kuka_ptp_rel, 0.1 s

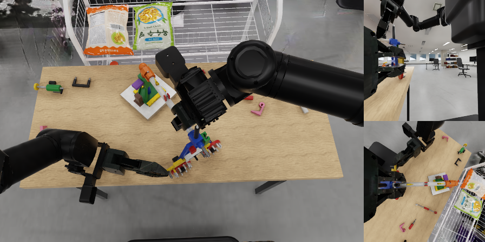R joints -84 -29 90 -97 -147 50 -68, 434 -5 183, 22 13 -97, 53 -85 0, 15. L joints -61 36 -114 -61 -70 -40 75, 319 54 80, -24 -97 0, 0 0 -100, 14. Camera 157 10 846, 38 -2 -92, -3 -100 0

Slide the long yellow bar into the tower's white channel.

R: PTP_REL {A1 0.00, A2 0.06, A3 0.01, A4 0.03, A5 -0.02, A6 -0.04, A7 -0.03}
R: GRIP(0.0)
L: PTP_REL {A1 -0.03, A2 0.04, A3 0.04, A4 -0.12, A5 0.08, A6 -0.04, A7 -0.14}
L: GRIP(0.0)
